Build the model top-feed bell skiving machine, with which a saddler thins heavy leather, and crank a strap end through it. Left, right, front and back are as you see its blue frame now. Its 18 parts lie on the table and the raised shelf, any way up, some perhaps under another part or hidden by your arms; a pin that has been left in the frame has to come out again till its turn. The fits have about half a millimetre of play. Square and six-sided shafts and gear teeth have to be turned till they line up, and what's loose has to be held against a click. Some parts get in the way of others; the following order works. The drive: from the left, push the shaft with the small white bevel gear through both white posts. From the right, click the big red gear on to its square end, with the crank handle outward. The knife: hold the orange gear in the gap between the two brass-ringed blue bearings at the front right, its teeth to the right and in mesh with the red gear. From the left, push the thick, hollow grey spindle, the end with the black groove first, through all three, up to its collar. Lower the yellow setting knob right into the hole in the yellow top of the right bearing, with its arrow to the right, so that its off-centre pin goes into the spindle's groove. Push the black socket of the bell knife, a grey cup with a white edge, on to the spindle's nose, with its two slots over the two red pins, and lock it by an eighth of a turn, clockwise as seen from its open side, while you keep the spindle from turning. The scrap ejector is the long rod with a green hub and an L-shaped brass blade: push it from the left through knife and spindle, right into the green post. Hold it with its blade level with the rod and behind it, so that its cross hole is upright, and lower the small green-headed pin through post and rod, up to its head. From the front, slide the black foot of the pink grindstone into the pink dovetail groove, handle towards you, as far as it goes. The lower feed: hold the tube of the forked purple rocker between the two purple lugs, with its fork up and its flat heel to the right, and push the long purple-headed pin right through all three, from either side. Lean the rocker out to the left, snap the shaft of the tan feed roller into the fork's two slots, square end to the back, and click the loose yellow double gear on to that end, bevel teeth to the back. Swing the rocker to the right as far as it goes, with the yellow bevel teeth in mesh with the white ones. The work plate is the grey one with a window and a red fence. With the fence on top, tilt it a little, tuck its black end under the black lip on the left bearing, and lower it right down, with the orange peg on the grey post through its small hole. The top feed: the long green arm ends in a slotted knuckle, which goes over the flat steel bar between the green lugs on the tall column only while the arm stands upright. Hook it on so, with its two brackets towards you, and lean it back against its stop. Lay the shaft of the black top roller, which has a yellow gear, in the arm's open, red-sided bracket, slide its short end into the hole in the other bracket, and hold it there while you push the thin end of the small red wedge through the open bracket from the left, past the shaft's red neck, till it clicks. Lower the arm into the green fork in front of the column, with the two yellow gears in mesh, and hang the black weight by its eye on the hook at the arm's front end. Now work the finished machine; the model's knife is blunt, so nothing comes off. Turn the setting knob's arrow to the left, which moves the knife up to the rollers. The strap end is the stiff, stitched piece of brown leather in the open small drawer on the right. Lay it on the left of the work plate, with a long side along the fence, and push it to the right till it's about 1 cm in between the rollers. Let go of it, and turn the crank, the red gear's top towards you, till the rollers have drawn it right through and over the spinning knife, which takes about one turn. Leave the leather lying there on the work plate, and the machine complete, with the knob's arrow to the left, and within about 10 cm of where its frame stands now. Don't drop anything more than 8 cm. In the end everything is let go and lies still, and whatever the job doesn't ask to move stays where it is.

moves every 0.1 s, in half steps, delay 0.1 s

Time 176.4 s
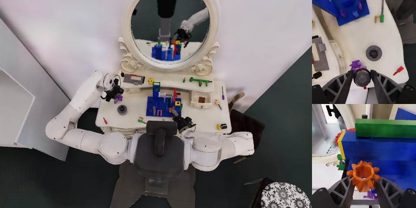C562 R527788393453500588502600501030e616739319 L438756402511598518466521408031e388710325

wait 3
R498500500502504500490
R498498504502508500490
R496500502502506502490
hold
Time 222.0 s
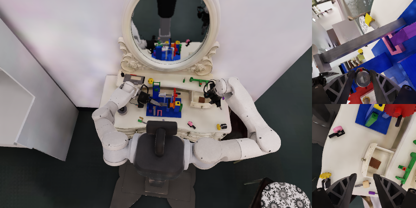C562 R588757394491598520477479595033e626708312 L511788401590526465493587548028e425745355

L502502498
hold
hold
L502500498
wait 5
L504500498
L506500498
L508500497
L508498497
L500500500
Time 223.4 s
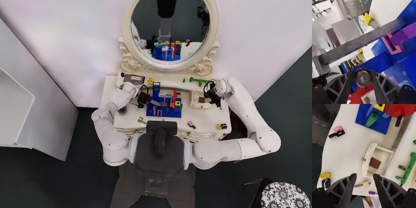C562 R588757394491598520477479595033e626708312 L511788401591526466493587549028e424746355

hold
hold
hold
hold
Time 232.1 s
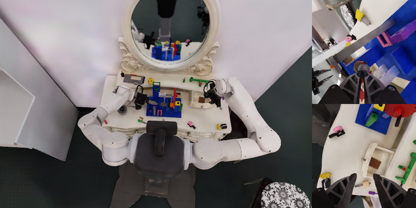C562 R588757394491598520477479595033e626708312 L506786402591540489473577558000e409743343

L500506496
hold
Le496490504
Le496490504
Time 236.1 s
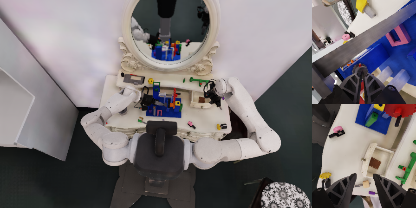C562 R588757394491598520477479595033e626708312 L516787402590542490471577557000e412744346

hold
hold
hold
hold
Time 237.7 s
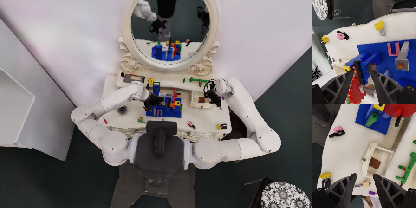C562 R588757394491598520477479595033e626708312 L513771391555583508418552525033e407728351

L509508461491482531500e547518538
L507512463491480531500e555524540
L509524463490480529500
L506534469491482531500
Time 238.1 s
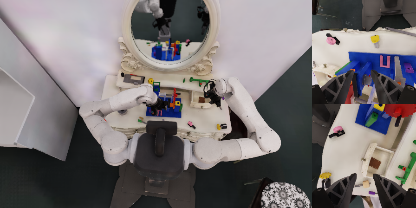C562 R588757394491598520477479595033e626708312 L514774383534594509406533508033e416729358

L504552478491482531500
L503558486492482527500
L499548492496486518500
L500540496497490514500
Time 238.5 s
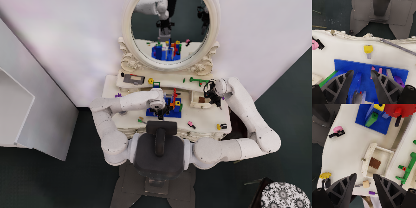C562 R588757394491598520477479595033e626708312 L515783380517598506402517497033e426730364

L498538498497492512500
L498532498497494510500
L498526500497494508500
L500520502499496508500
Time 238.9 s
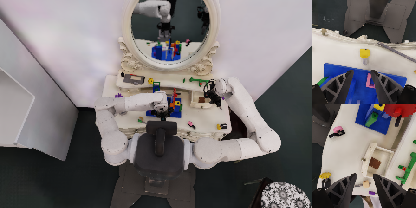C562 R588757394491598520477479595033e626708312 L515790379509600504401509492033e430731365

L498516502499496506500
L498512502
L500512500500496504500
L500514498
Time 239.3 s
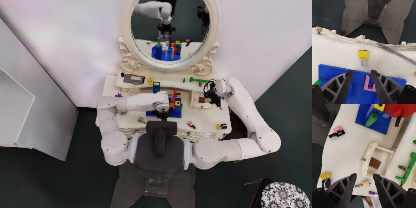C562 R588757394491598520477479595033e626708312 L515793379505600504401505489033e432731366

L500512500498498504500
L500512502
L500508502500498504500
L498504502
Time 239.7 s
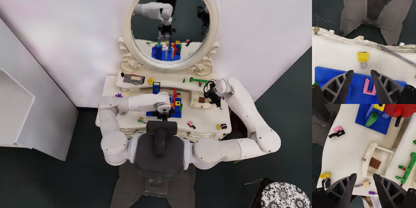C562 R588757394491598520477479595033e626708312 L515795378503600503401503488033e434731367

hold
hold
hold
L500522506502498502500
L503540508502496502500
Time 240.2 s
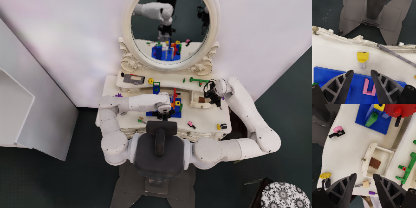C562 R588757394491598520477479595033e626708312 L515796379502600505401502487033e434732367

L504546502500498502500
L502526500
L502522498500500502500
L502524502
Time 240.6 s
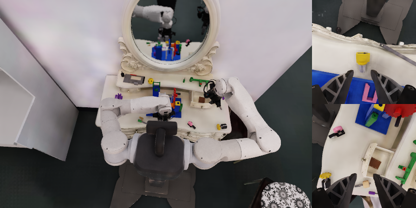C562 R588757394491598520477479595033e626708312 L515803380500600506401501486033e436736365

L502524500
L502516500e503524490
L502512498e503524488
L502512498
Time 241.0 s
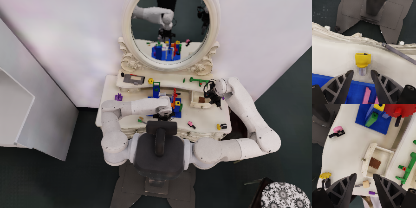C562 R588757394491598520477479595033e626708312 L515806380500600505401501486033e436739364

L500512500
L502512500
L502512500
L502512500
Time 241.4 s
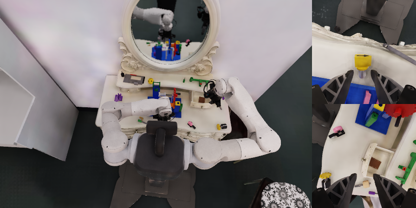C562 R588757394491598520477479595033e626708312 L515808380500600505401501486033e436741363

L502508498e501518490
L502506498e501516492
hold
L500500500500498500467
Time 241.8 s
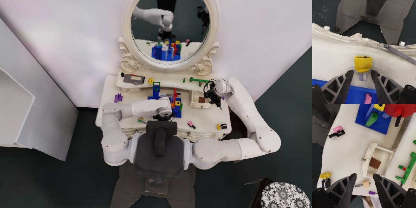C562 R588757394491598520477479595033e626708312 L515809380500600505401501486033e437743362

L500500500500500500467
L502500500500500500481
L502500500500500500488
L502500500500500500488
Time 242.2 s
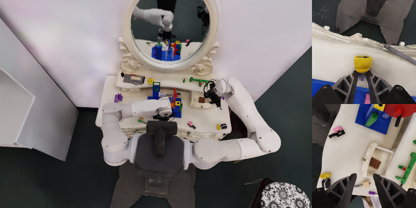C562 R588757394491598520477479595033e626708312 L515809380500600505401501486013e436741363

L500500500500500500488
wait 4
L500472500
L500442500
L491422509502496496490
L479422512499492492490
L461416519495486484490
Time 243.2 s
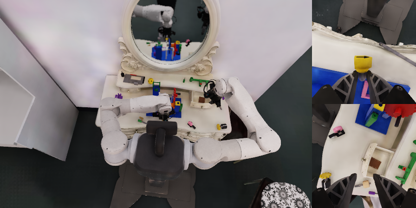C562 R588757394491598520477479595033e626708312 L513796381502600504402503482013e431732365

L452410524492480479490
L446408529492476477490
L448408526492478477490
L469444519497488486490
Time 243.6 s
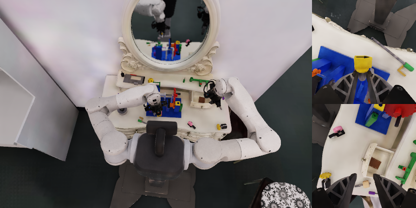C562 R588757394491598520477479595033e626708312 L502778386517598498407516466013e419727361

L493482507
L504500496
hold
hold
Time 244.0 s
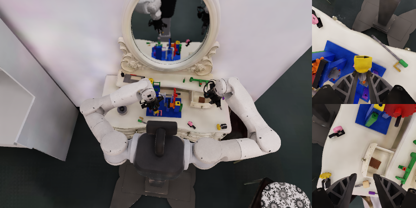C562 R588757394491598520477479595033e626708312 L501775387519598499408518465013e415725359

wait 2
L502502496498500498490e498502498
L501506492495498492490e491508491
L497510488489494487490e478518478
L493510485484488481490e469524466
L493512483480484474490e462528455
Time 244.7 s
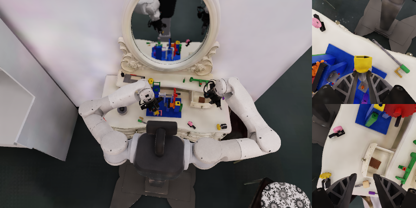C562 R588757394491598520477479595033e626708312 L501777384528596493411523460013e411728354

L486512481477480470490e453528444
L480510482475476468490e450524432
L473504484477472466490e448516424
L465500489477468466490e445506414
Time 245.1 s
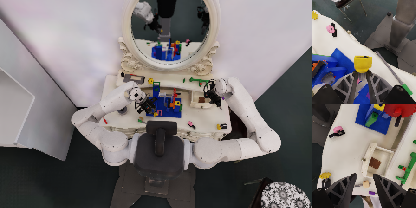C562 R588757394491598520477479595033e626708312 L498778381552584484427534441013e402732341

L457496495479464468490e447494412
L448490502481462469490e448478410
L440484507484460471490e453462412
L437478513488460475490e459446419
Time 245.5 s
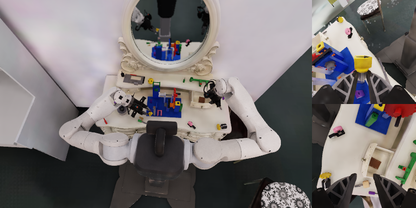C562 R588757394491598520477479595033e626708312 L488776381574567491455539420013e391728324

L435474515490462479490e466432431
L439470519491464483490e475420446
L448468524493466489490e483414463
L458466528495470490490e492410479
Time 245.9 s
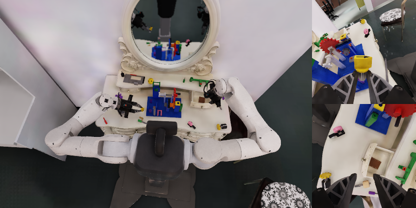C562 R588757394491598520477479595033e626708312 L476769386582556509484538409013e386713313

L472464528497476490490e500412494
L486466529497480492490e507410511
L502470526497484492490e514412527
L516478523498488494490e519428533
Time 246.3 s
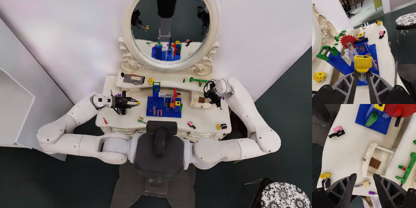C562 R588757394491598520477479595033e626708312 L472761392584550522502537407013e386696313

L524484520496490494490e521442538
L530486518496494494490e521452540
L531492513496496494490e521462538
L529494510498496494490e519472533
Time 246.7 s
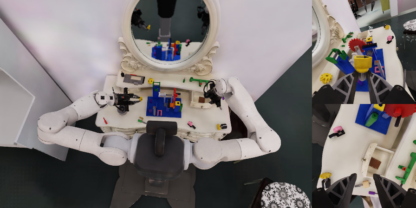C562 R588757394491598520477479595033e626708312 L478758397585547525509534407013e390685320

L523498506e514482525
L516500503498500498490e509490515
L508500501e505496508
hold
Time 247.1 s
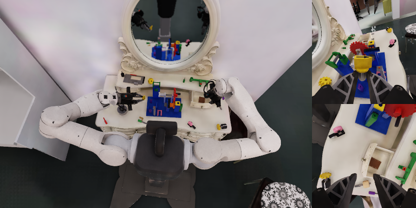C562 R588757394491598520477479595033e626708312 L481758397585546525510533406013e392682324

hold
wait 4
R489498507502496500500e499500508
R458492526506484501500e494498527
R414480547514468503500e486494553
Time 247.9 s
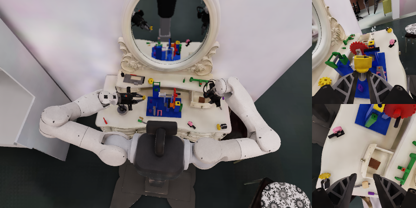C562 R586756395490597521475478594033e625708314 L481758397585546526510533406013e393682324

R373464561520456504500e476486576
R337450562524444504500e466474593
R310442552526434500500e450456602
R292436533528428496500e434436606
